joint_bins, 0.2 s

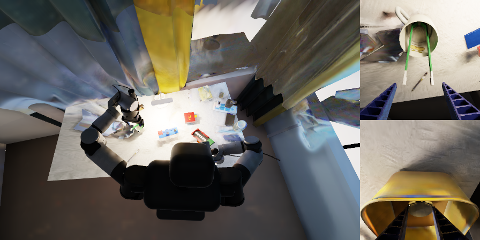R joints -55 -52 91 -131 139 -58 -89, 142 -49 30, -4 26 -96, -99 -15 0, 39. L joints -69 74 -63 -88 94 92 66, 346 333 184, -18 3 -98, -14 -99 0, 75. Camera 42 21 1297, 30 0 -95, 3 -100 1

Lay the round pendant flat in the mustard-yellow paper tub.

130 130 129 132 130 130 127 0 128 128 128 128 128 128 128 188
